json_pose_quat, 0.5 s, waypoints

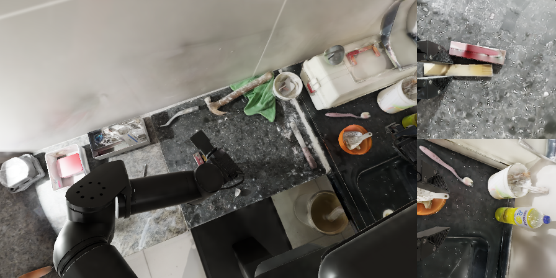R 161 -548 153, 10 -52 -85, -98 -18 0, 60. L 269 55 14, 0 0 -100, 32 -95 0, 21. Camera 216 131 894, 20 -10 -97, -34 -94 2
{"right": {"position": [0.161, -0.548, 0.153], "rotation": [0.175, 0.738, -0.616, 0.212], "gripper": 0.060}, "left": {"position": [0.269, 0.055, 0.014], "rotation": [0.001, 0.986, 0.165, 0.001], "gripper": 0.021}}

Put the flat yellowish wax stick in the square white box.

{"left": {"position": [0.269, 0.054, 0.072], "rotation": [0.001, 0.986, 0.164, 0.001], "gripper": 0.000}}
